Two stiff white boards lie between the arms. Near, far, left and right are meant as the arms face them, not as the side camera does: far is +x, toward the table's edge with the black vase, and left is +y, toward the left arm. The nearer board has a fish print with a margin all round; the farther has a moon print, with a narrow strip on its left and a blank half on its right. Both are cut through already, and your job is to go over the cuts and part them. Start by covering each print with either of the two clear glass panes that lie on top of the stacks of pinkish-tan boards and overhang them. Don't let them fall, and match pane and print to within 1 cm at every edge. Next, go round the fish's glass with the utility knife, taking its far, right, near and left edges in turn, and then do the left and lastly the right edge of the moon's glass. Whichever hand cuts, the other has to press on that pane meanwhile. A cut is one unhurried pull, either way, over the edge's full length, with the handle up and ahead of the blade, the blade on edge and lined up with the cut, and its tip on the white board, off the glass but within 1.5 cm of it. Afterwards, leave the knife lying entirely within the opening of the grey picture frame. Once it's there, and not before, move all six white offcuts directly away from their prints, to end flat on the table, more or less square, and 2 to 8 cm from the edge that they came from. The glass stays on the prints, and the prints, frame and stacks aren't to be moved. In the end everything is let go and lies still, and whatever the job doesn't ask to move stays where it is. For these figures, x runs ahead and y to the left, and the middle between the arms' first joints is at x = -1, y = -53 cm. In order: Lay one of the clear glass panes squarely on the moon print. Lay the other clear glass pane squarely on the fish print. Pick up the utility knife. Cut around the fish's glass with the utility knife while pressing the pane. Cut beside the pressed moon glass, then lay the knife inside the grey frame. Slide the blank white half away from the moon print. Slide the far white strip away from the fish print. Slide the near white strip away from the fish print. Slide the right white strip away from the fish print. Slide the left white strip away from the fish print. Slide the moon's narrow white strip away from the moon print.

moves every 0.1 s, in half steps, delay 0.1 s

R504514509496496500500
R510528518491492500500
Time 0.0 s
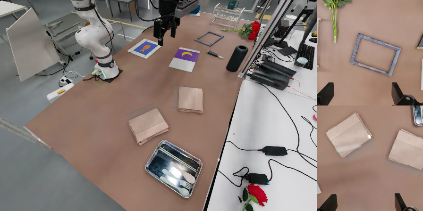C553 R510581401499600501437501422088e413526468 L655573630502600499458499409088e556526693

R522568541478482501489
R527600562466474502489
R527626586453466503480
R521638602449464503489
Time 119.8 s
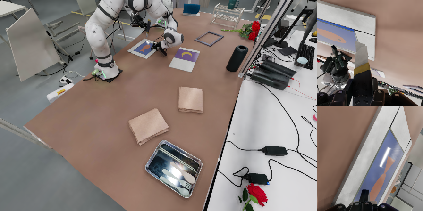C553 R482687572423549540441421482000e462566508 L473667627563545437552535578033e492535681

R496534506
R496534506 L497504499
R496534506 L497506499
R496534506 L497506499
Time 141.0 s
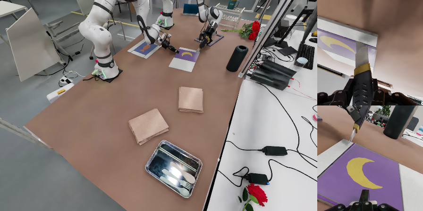C553 R550686552586537463480458412000e442564533 L603671554452549427587534465033e571555657

R493534523507492501500 L550526469496504491490
R493534523507492501500 L556528469497502493490
R493534523509492500500 L558530468
R493534523507492501500 L551512471501502502490
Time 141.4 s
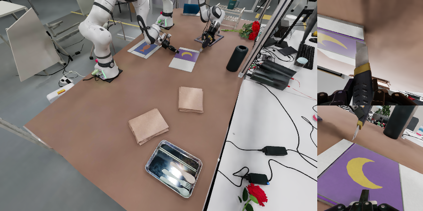C553 R550686552586537463480458412000e442564533 L609670551454549426588530464033e573556656

R493534523509492500500 L541492473503502507490
R493534523507492501500 L530486478503504507490
R493534523507492501500 L522486481502504505490
R493534523507492501500 L513502485
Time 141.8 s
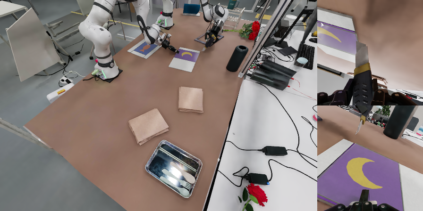C553 R550686552586537463480458412000e442564533 L615666549452549427588532465033e574558656

R493534523507492501500 L508512488
R493534523509492500500 L502520490
R493534523507492501500 L502522490
R493534523507492501500 L502522490
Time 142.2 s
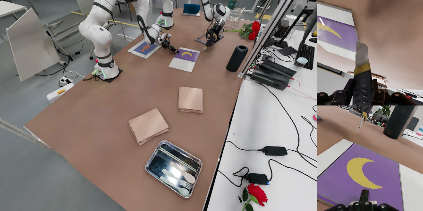C553 R550686552586537463480458412000e442564533 L616664549452549427587533465033e575559656

R493534523507492501500 L502522490
R493534523507492501500 L502522490
R493534523507492501500 L503518492
R493534523507492501500 L504512494
R493534523507492501500 L502504495
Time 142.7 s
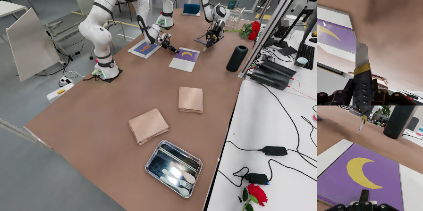C553 R550686552586537463480458412000e442564533 L616667548451549428587534464033e576561655

R493534523507492501500
R493534523507492501500 L497496499
R493534523509492500500 L496496502
R493534523507492501500 L496498502
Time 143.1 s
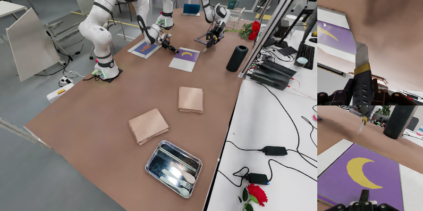C553 R550686552586537463480458412000e442564533 L616667547451549428587533463033e576562655

R493534523507492501500 L497498503
R493534523509492500500 L497496503
R493534523507492501500 L497496503
R493534523507492501500 L497496503
R493534523507492501500 L497496503
R493534523507492501500 L497496503
R493534523507492501500 L497496503
R493534523507492501500 L497496503
R493534523507492501500 L497496503
R493534523507492501500 L499498503
R493534523507492501500
R493534523507492501500
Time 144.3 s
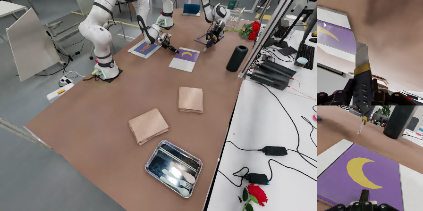C553 R550686552586537463480458412000e442564533 L616667548451549428587534463033e576561655

R493534523507492501500
R493534523507492501500
R493534523507492501500
R493534523507492501500 L488492481499500503490
R493534523507492501500 L471484464495502504490
R493534523507492501500 L438472427491506508490
R493534523507492501500 L411460395487508515490
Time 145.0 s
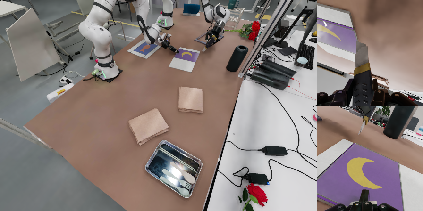C553 R550686552586537463480458412000e442564533 L613666546449548428586534462033e575561654

R493534523507492501500 L390462378483508516490
R493534523507492501500 L380468371481506517490
R493534523507492501500 L373484385483502516490
R493534523507492501500 L369498400487500515490
